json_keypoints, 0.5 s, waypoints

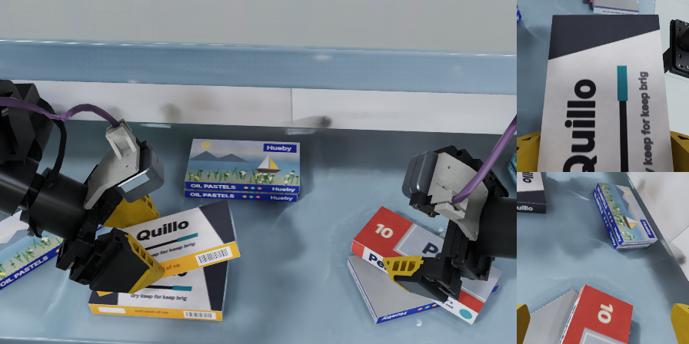R 259 -150 113, 48 73 -50, 87 -30 39, 92. L 226 120 92, 3 -78 -62, -95 -21 21, 71. Camera -112 -11 558, 70 4 -72, 5 -100 0
{"right": {"points": [202.3, -237.2, 172.3, 210.5, -133.1, 90.8, 308.1, -167.3, 134.2]}, "left": {"points": [222.2, 213.4, 166.7, 182.9, 109.9, 101.7, 269.8, 129.4, 82.0]}}

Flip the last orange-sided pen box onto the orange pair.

{"right": {"points": [205.0, -245.1, 171.7, 216.9, -147.7, 82.5, 312.2, -203.8, 105.5]}, "left": {"points": [215.8, 213.0, 169.5, 203.4, 133.7, 76.8, 253.9, 135.6, 82.3]}}
